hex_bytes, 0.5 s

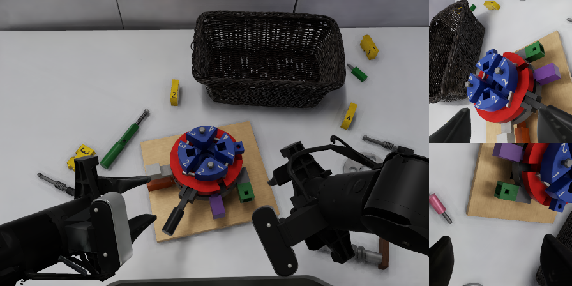R 101 500 196, -27 90 35, -45 -44 78, 60. L -87 490 194, 65 54 53, 11 63 -77, 43. Camera 698, 1 87 50, 100 -1 0

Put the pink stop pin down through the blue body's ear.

8356C4A8DA5D74350B65C7FB8037F9800800800900
